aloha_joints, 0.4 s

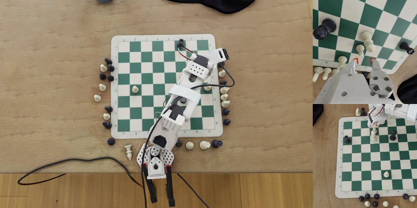R joints 32 23 -17 71 -310, 233 -140 61, 18 -11 -98, 95 28 15, 23. Camera 1 0 715, 20 -2 -98, -7 -100 1
[0.554, 0.409, -0.292, 1.240, -5.406, 0.20]

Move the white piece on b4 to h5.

[0.558, 0.616, -0.581, 1.435, -5.406, 0.21]
